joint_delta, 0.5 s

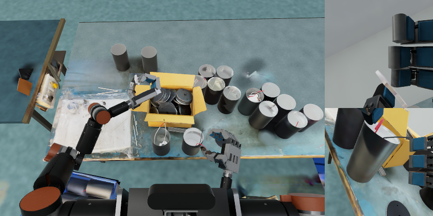R joints 104 -93 6 96 -87 -100 -59, 344 -172 193, 39 65 -66, -73 65 21, 66, tips -100 -55 142, -116 -136 144, -89 -152 141, -62 -169 138. L joints -135 -81 -64 81 -67 -46 -28, 655 172 345, 83 37 42, 27 -92 27, 0, tips -97 76 128, -81 86 112, -49 88 91, -24 102 79. Camera -18 33 1232, 48 2 -88, 0 -100 -2

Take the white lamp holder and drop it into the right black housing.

R568572482525463571526499t500500500 L441469620568802454556500m500500500
